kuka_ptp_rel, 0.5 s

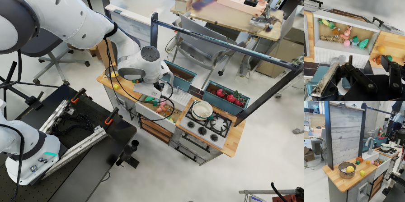R joints -16 28 -7 -121 34 154 -68, 560 -226 224, 21 11 -97, -28 96 5, 68. Camera 134 -515 926, 44 29 -85, 56 -83 0

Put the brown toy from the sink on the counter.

PTP_REL {A1 -4.18, A2 9.17, A3 1.90, A4 7.81, A5 0.86, A6 0.80, A7 -3.34}
GRIP(68.4)
